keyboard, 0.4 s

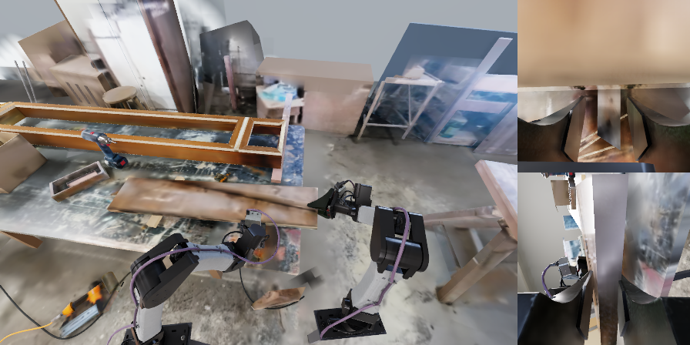R 197 734 467, -81 30 50, 31 95 -7, 25. L -37 832 400, 18 53 82, 98 -4 -19, 49. Camera 852, -2 74 67, 100 3 0

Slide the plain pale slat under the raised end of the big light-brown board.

R> x25
